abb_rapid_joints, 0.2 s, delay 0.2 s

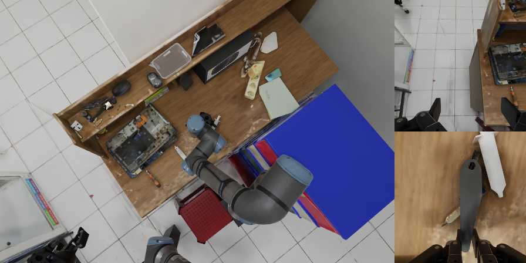R joints -77 -100 -128 -42 90 94, 452 -303 32, -1 0 -100, -99 -15 1, 19. L joints -45 -53 -111 -86 69 41, 374 319 420, 48 -3 -88, -1 -100 3, 87. Camera 291 -187 1345, 13 -10 -99, -60 -80 0
T_ROB_R: MoveAbsJ [-76.9,-100.0,-128.2,-42.3,90.1,93.8], vmax, fine, tool0;
T_ROB_R: g_MoveTo 18.7;
T_ROB_L: MoveAbsJ [-45.1,-53.1,-111.1,-86.0,69.2,40.9], vmax, fine, tool0;
T_ROB_L: g_MoveTo 87.3;

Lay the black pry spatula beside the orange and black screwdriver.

T_ROB_R: MoveAbsJ [-76.7,-97.8,-127.2,-44.9,89.9,123.5], vmax, fine, tool0;
T_ROB_R: g_MoveTo 0.0;
